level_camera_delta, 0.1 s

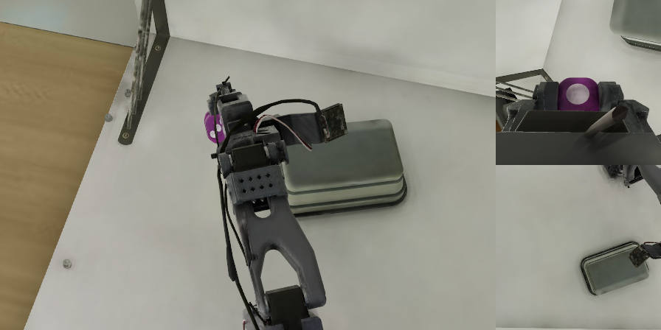R -27 743 465, -13 72 68, 21 69 -70, 36. Camera 852, -1 88 48, 100 1 0

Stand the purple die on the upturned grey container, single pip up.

R548496505510480467464
